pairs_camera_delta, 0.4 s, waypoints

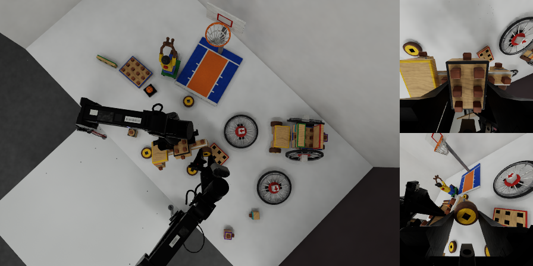R 21 80 1058, -8 -84 53, 69 34 64, 51. L -70 49 1048, 25 38 89, 96 -22 -18, 63. Camera 1233, 0 -11 -99

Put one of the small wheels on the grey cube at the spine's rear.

R: position x=-1 y=+2 z=+11 rotation rx=-1.6 ry=-1.3 rz=-0.9 grip=-41 | L: position x=+3 y=+26 z=-13 rotation rx=-5.3 ry=+2.8 rz=+4.0 grip=-41
